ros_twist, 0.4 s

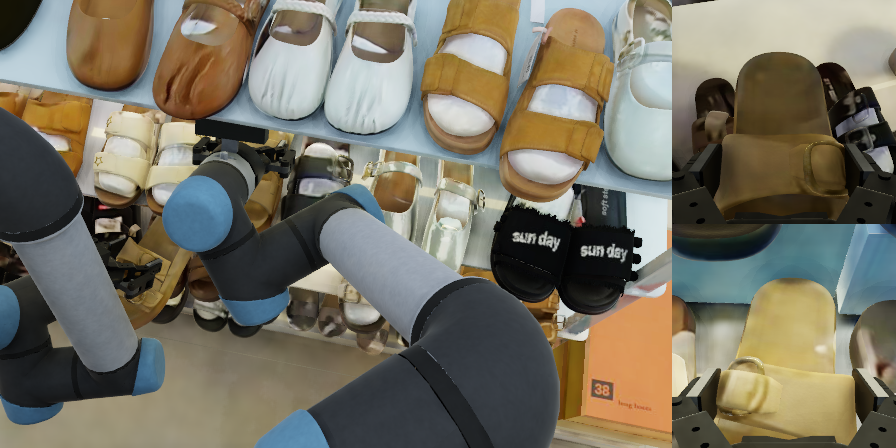R 549 237 423, 71 2 -71, 3 -100 0, 73. L 386 419 263, 63 -29 -72, -33 -94 9, 68. Camera 114 24 1300, 35 7 -93, 20 -98 0

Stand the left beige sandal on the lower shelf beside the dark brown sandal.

right_twist: {linear: {x: -0.002, y: 0.001, z: 0.001}, angular: {x: 0.00, y: 0.00, z: 0.00}}
right_gripper: {position: 0.034}
left_twist: {linear: {x: 0.000, y: 0.000, z: 0.000}, angular: {x: 0.00, y: 0.00, z: 0.00}}
left_gripper: {position: 0.030}
